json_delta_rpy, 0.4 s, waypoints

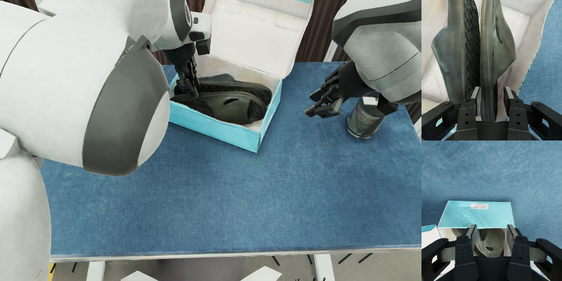R 506 -204 200, 15 44 -88, -95 32 0, 40. L 586 83 140, -6 -24 -97, -100 -2 7, 31. Camera 3 -7 821, 53 4 -85, 8 -100 0

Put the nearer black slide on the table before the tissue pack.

{"right": {"position": {"x": 0.0, "y": -0.1, "z": 0.0}}, "left": {"position": {"x": 8.4, "y": 27.1, "z": 0.6}, "rotation": {"roll": 1.1, "pitch": 1.9, "yaw": -0.8}, "grip": 0.45}}
